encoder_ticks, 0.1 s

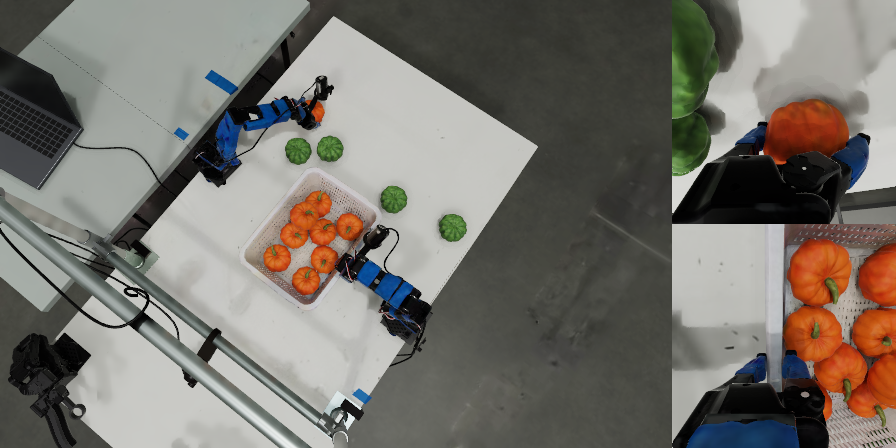R joints -1 -28 33 74 3, -12 -131 101, -1 21 -98, -6 98 21, 15. L joints -70 28 2 34 89, 284 219 25, 41 -17 -90, 41 91 1, 72. Camera -167 -240 1282, 19 16 -97, 64 -77 0
2042,1726,2422,2886,2084,15,1253,2371,2068,2430,3064,72

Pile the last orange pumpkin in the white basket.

2046,1724,2431,2885,2083,0,1253,2344,2046,2481,3063,31
